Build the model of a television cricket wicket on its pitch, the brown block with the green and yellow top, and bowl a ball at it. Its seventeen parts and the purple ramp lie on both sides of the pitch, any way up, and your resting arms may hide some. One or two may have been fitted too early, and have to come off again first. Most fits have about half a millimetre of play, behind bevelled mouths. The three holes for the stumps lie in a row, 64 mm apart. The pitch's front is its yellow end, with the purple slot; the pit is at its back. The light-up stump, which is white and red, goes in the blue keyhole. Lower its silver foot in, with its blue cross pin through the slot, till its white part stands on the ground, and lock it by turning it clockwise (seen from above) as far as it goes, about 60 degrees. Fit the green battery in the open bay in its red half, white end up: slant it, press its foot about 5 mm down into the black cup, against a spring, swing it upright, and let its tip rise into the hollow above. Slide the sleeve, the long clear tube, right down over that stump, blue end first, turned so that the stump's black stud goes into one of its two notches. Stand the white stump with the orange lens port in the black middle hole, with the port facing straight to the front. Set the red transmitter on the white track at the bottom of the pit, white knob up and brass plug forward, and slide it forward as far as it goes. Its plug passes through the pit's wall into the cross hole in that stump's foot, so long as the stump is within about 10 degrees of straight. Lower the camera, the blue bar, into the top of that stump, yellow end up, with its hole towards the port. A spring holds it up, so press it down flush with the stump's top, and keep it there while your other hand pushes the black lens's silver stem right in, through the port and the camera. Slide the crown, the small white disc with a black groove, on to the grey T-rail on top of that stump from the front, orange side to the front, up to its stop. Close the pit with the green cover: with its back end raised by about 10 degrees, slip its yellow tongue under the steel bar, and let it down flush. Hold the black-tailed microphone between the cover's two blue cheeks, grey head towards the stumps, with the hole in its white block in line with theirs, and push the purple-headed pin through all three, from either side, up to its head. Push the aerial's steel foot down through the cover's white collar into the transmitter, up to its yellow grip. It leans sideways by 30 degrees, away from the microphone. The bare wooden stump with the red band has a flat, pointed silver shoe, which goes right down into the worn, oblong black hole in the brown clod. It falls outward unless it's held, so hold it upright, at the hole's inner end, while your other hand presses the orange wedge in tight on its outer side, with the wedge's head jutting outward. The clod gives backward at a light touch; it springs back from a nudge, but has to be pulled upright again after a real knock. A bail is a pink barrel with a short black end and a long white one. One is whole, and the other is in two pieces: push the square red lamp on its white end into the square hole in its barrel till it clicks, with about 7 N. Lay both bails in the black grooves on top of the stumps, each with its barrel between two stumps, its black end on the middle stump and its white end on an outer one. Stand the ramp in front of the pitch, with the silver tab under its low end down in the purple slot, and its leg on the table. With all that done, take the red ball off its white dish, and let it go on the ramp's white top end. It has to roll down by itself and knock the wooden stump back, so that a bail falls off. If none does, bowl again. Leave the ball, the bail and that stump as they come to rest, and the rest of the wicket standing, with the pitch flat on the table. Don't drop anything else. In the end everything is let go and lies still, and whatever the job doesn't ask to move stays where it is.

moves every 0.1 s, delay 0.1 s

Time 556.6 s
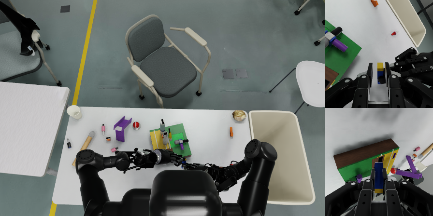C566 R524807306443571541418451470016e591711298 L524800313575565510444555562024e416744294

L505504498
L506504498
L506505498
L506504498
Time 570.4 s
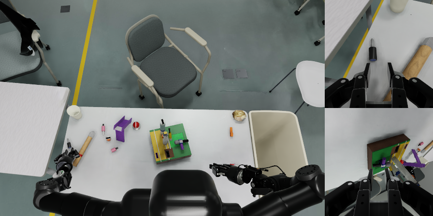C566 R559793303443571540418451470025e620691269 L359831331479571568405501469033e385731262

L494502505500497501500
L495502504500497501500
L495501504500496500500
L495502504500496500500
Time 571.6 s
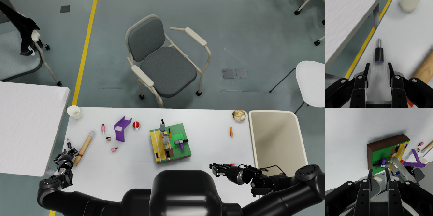C566 R559793303443571540418451470025e620691269 L356833332473571565407499463033e386734263

L500498503
L500498503
L500498503
L500498503
L500498503
L500498503
L500498502
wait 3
L498505507
L496510511
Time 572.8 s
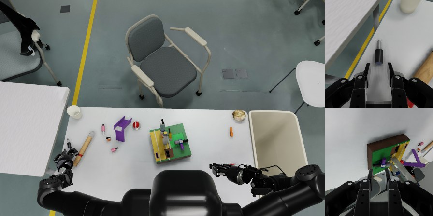C566 R559793303443571540418451470025e620691269 L355833333473571565407500462033e387735263

L499510511
L501510509
L500509508
L501508507
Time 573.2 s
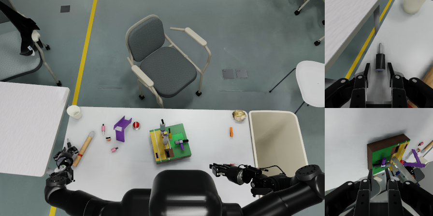C566 R559793303443571540418451470025e620691269 L353837337473571565407499462033e390740266

L501507506
L501504505
L501504504
L500505504
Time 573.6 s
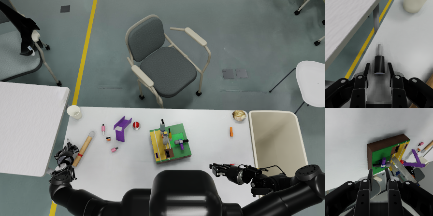C566 R559793303443571540418451470025e620691269 L353838339473571565407500462033e393744268

L500506505
L501505505
L502503503500500500466
L502502501500500500466
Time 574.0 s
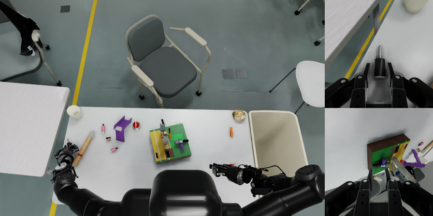C566 R559793303443571540418451470025e620691269 L352840340473571565407500462027e396747270

L501501500500500500480
L501501500500501500482
L501501500500501500482
L501501499500500500482
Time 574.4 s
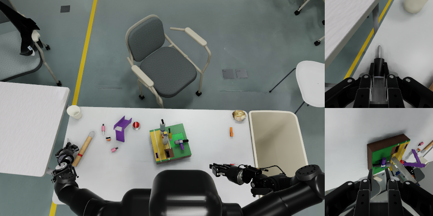C566 R559793303443571540418451470025e620691269 L352840341473570566407500463019e396747270

L501501499
hold
hold
hold
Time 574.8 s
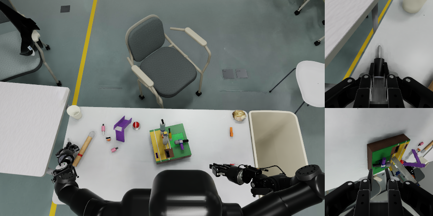C566 R559793303443571540418451470025e620691269 L353840341474570566407500463019e396746270

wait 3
R489496507497501500476 L499488499
R478491513494502499476 L500475499
R469484516494501500488 L502470500500504500490
R469483515495501500500 L505472502501509501490
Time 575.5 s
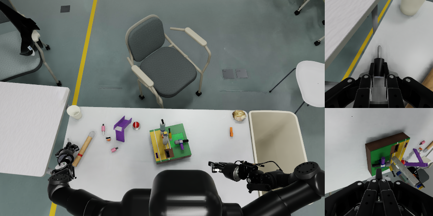C566 R552790307445575537417450477000e618689273 L355834340476571566406501465019e390739267

R470483515496500500500 L509477501501510501490
R470483514495500500500 L519478501501511500490
R470482514495500500500 L526478500501512500490
R470481513495500500500 L528478500501512500490
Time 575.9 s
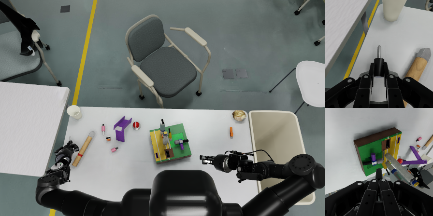C566 R541783313446578532416448483000e612686279 L363826340487571569402501480019e385729264

R471481514494500500500 L528480499501512500490
R471481516493499501500 L530481499501513500490
R471481516493499501500 L530482499501513500490
R473485517492499501500 L531482499501512500490
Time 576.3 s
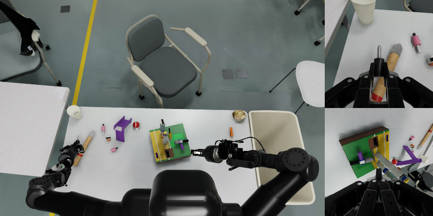C566 R530776319445580523417446490000e605682285 L375819339500570571400501499019e382721262

R473489518491498502500e481502516 L533483498501512500490
R474491520491499502500e480505517 L532483498501512500490
R483495513494500501500 L520488500501507500490
R482498513496498501500 L521488500501507500490
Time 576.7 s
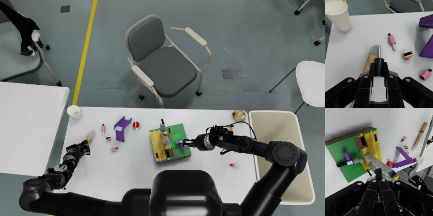C566 R521772325443581514418443496000e598682290 L387814337510570571401501513019e381716260

R476499517494498502500 L529487497501511500490
R471499521494498502500 L534485497501512500490
R481501513497498501500 L521490499501508500490
R482502512498498501500 L522490499501508500490
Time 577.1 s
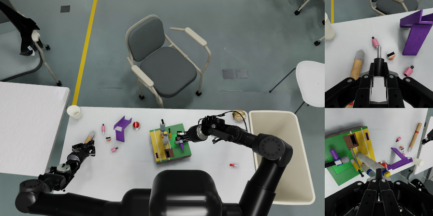C566 R512771332441580507419441498000e589685296 L398809336520569569404501526019e381712259

R477502515496498502500 L530488497500511500490
R472501518496498502500 L535486498501512500490
R482502511 L522489500501508500490
R486506507498498501500 L523491499501509500490
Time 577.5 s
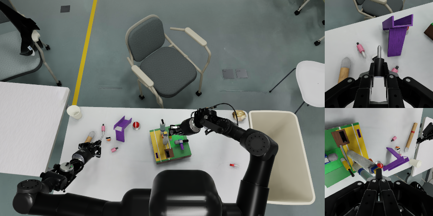C566 R503771338439579502421439499000e580690301 L409805335530569566409501540019e380710259

R486509508497498502500 L531489498501512500490
R483510509497498502500 L535487499501513499490
R489506504 L535486500501513499490
R495503500 L536487500501513500490
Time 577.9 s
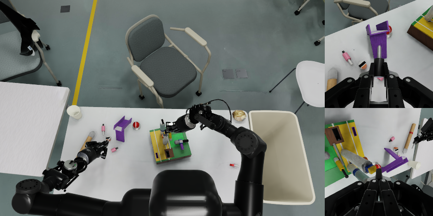C566 R499774342438578498422438499000e575694303 L420802333539569561416501554019e381709259

L537488500501513500490
L525492501501508499490
L526492501501508499490
L534492500501511500490
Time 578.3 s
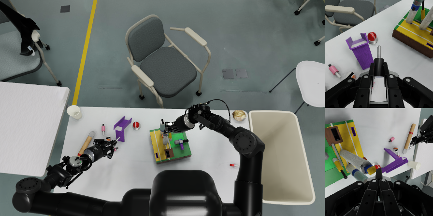C566 R499775342438578498422438499000e574695303 L431798333547569555424500565019e381709261

L541489501501514499490
L528492501501509499490
L528493502501509500490
L534495501500512500490
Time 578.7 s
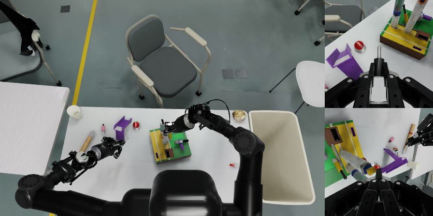C566 R499775341438578497422438499000e574695303 L444796332554570547435499576019e382711265

L542491503501514499490e505514515
L526494503501509500490e503510509
L525499500500508499490
L531500501499511500490
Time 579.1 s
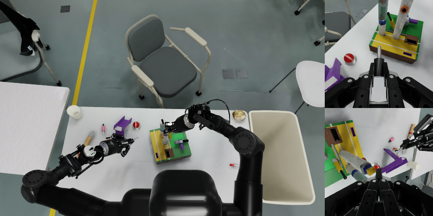C566 R498775341438578497422438499000e574695303 L455794334560569540446499584019e383715269

L541496504500514500490
L528495504501509500490
Re504504500 L527496505501508499490
Re504504500 L527499505500510500490
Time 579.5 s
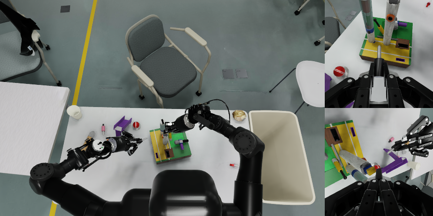C566 R498775341437578497422437499000e574695303 L466794335564570530458499591019e387718276

L530498505500511500490
L525498504501509500490
L516498502501505500490
L512499501500504500490
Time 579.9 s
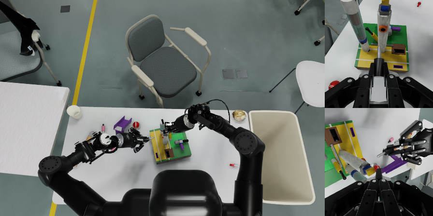C566 R498775341437578497422437499000e574696303 L476793336567570523470498595019e392721284

L512500502500505500490
L513500502500505500490
L511499501500504500490
L509499501500504500490
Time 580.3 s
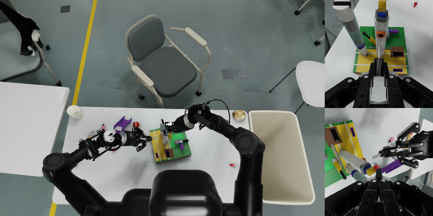C566 R498775341437578497422437499000e574696303 L479794337568571519474499597019e394722287

L508500501500503500490
L509499501500503500490
L509499500500504500490e507495509
L507499500e506494508
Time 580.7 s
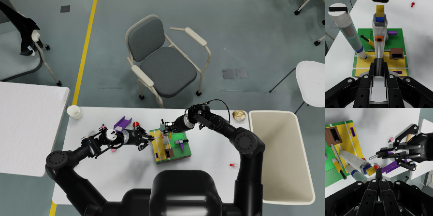C566 R498775341437578497422437499000e574696303 L481794338568571516478499597019e396722289

L505497502
L502498501
hold
hold
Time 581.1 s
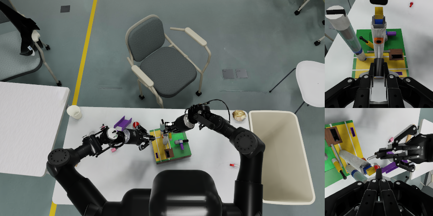C566 R498775341437578497422437499000e575696303 L482794338569571516479499598019e397721290

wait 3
R500503500500502500500
R501507499500503500500
R501509499
R501508499
R500508500
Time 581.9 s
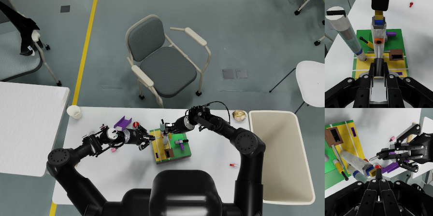C566 R499777341437578499422437501000e575697303 L482793338569571516479499598019e397721290

R500508500
R500508500
R500508499
R500509499
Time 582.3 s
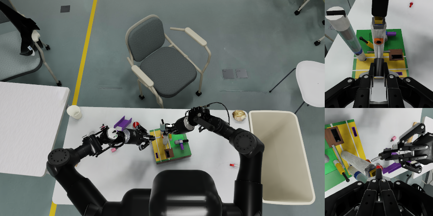C566 R499780341437578499422437501000e575699304 L482793338569571515479499598019e397721290

R500509499
R500506500
R500503500
R500502499
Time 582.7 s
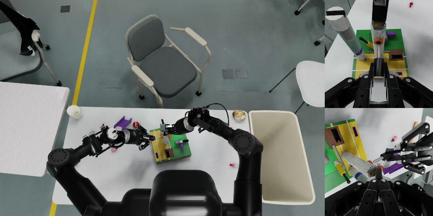C566 R499782341437578499422437501000e574700304 L482793338569571515479499598019e397721291

R500502499
R500502499
R500502499
R501502499
R501502499
R501502499
R500502499
R500502499
R501502499
R501502499
R501502499 L503500501500500498490
R501502500 L506500502500501497490
R501502500 L506501502
R501502500 L506501501
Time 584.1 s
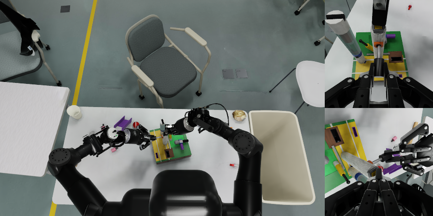C566 R498782341437578499422437501000e574700304 L484793338571569515480499598019e398722291

R501502499 L506500502
R501502499 L507500502
L506500501
L506499501e504495505
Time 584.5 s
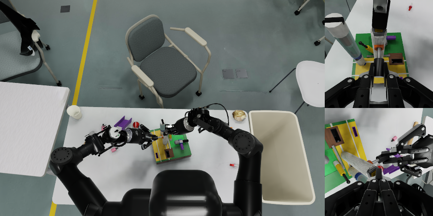C566 R498782341437578499422437501000e574700304 L486794339571569515480499598019e399722292

L506499501e504495505
L505499501
L503499500
hold
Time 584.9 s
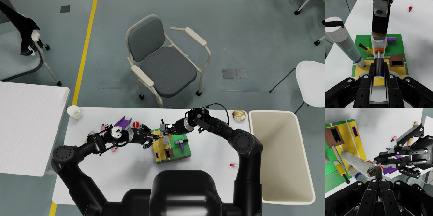C566 R498782341437578499422437501000e574700304 L488794339571569515480499598019e401721294

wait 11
L504500500
L507500501
L508500501
L505500500
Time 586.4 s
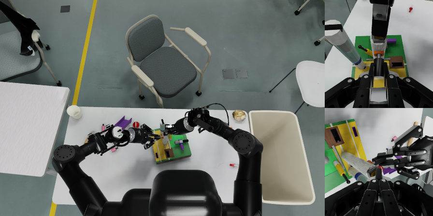C566 R498782341437578499422437501000e574700304 L490794339571569515480499598019e401722294

L504500500
L506500500
L507499500
L507498499
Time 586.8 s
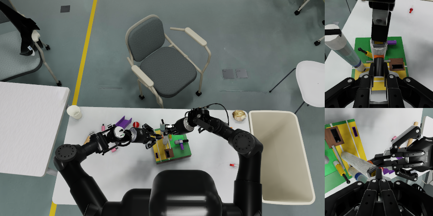C566 R498782341437578499422437501000e574700304 L491793340570569515480499598019e403722295

L505498499
L504499499
R500502499 L503499498
R500502499 L503499498
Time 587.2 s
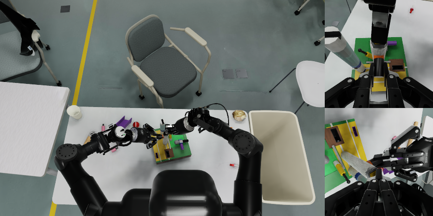C566 R499782341437578499422437501000e575699304 L492793340570570515480499598019e403722296

R501502499 L503499499
R501502499 L503499498
R500502499 L503499498
R500502499 L503499498
R500502499 L502499498
R500502499 L502499498
R500502499 L503499498
R500502499 L503499499
R500502499 L502499499
R500492499 L502499499
R500483499 L501500499
R500471501 L501500500500500500514
R499464502 L501500500500500500510
R499461502 L495494499500500500507
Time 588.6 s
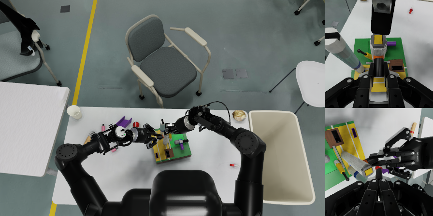C566 R499773341438578499422438502000e576694303 L494793339571569514481500598028e403722295

R499461501 L486490500
R499460501 L481488501
R499474501 L485493502
R499474502 L481491503500495501500
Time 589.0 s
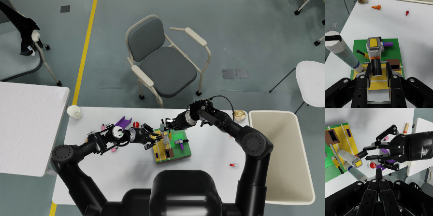C566 R499761341438578499422438502000e577686301 L490789338571569514481500598028e400719294

R499467500 L476487501500493501500
R498473502 L479491503501494501500
R498489502 L476497504500489501515
R499498500 L471499503499482501515e483490480
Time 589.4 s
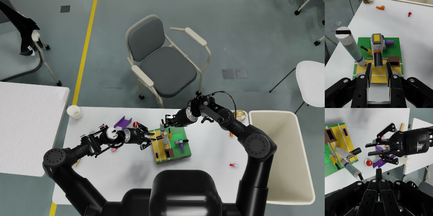C566 R499752341438578499422438501000e577682299 L484784338570568521472500596033e394716288

R499498500 L464505501498479502509e481491475
R499498500 L462507500498480502500
R499498500 L462511498498480501500
R499498500e496494498 L461514497498480501500
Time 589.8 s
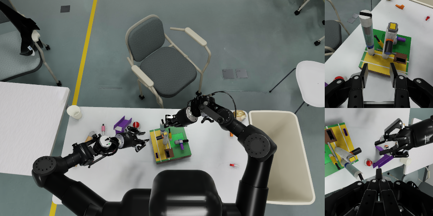C566 R499752341438578499422438501000e577681299 L472785337562569538446502584042e388714279

R499498500e496494498 L462518495498480502500
L462520494498480502500
L463523492498480502500
L463525493498480503500
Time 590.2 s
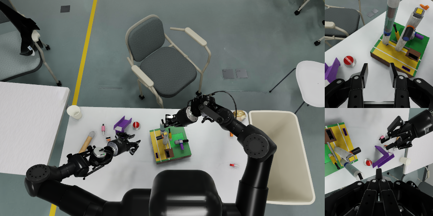C566 R499751341437578499422438501000e576680299 L461790336551570551428503569042e385714273

L464527493498481502500
L465527494498483502500
L473522495498488502500
L474522497498488502500
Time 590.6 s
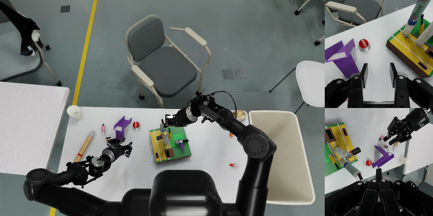C566 R499751341437578499422437501000e576680299 L447799335535571561412502548042e384717269

L471525499499486502500
L472526498499488502500
L472527499499488501500
L470528501499487501500
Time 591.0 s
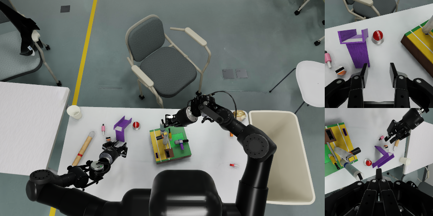C566 R499751341437578499422437501000e576680299 L439807336525571566406502533042e384720269

L469529500498487502500
L471529502499487502500
L471529504499486502500
L474526504499488502500
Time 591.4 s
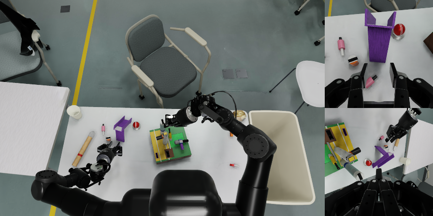C566 R499751341437578499422437501000e576680299 L428817338511571569401501514042e386726270

L478523505500489501500
L480520505500489501500
L483518503499490502500
L486515502500492502500
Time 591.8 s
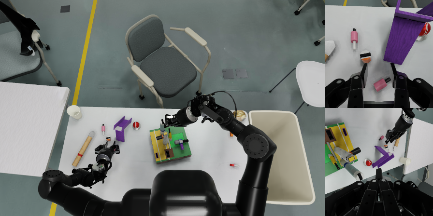C566 R499751341437578499422437501000e576680299 L419826341498571570400501497042e389733271

L490510501500495501500
L492509501499495501500
L491508503500494501500
L493508502500494501500
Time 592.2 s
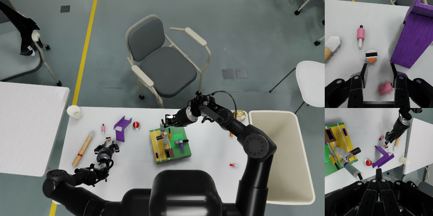C566 R499751341437578499422437501000e576680299 L417829342493571570401501490042e391737272

L493507500499495501500
L493507501500495501500
L491507501500495502500
L493507500499495502500
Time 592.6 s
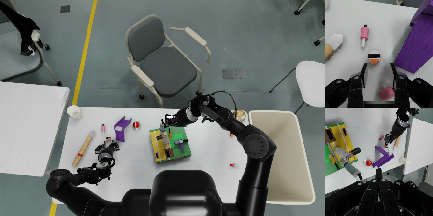C566 R499751341437578499422437501000e576680299 L416831343488571570402501483042e393739273

L494504500499496501500
L495502500
L495501499
L495501499
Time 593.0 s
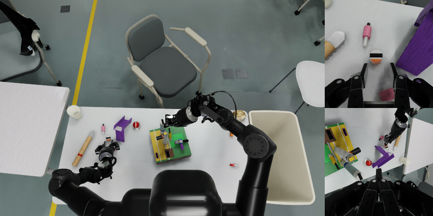C566 R499751341437578499422437501000e576680299 L415832344485571569402501479042e394741273

L495501499
L496501499
L495501499
L495501499
L495501499
L495501499
L495501499
L496501499
L497501499
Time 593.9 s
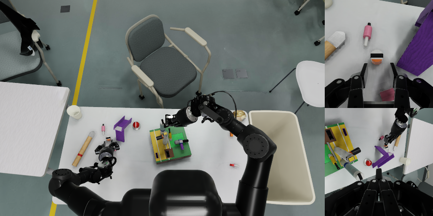C566 R499751341437578499422437501000e576680299 L415832344485571568402500478042e394741273

L498500499
hold
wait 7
L498507507
L496512512
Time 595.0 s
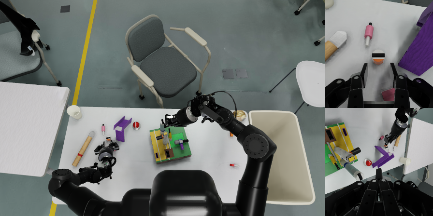C566 R499751341437578499422437501000e576680299 L413833344484571568402499478042e394741273

L500510511501500500500
L502507510
L502506509
L502506509
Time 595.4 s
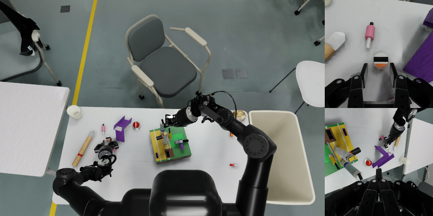C566 R499751341437578499422437501000e576680299 L412837347484571569402498478042e397744275

L502505508
L503503506
L502502505
L502503506
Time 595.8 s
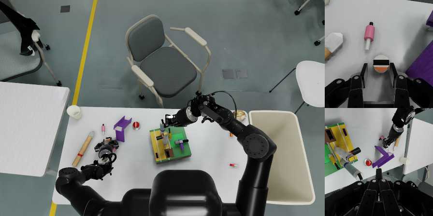C566 R499751341437578499422437501000e576680299 L412839349484571568402498478042e399746276

L502504507
L503503507
L503501505500500499460
L503499503500500499460
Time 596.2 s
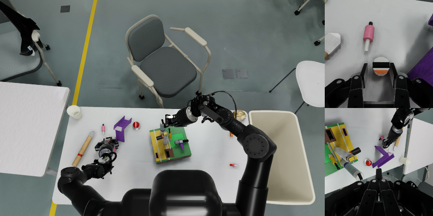C566 R499751341437578499422437501000e576680299 L411840351484571568402498478035e400747276

L502499502501500500472
L502499502501500500473
L502500502500500500473
L501500501500500500473
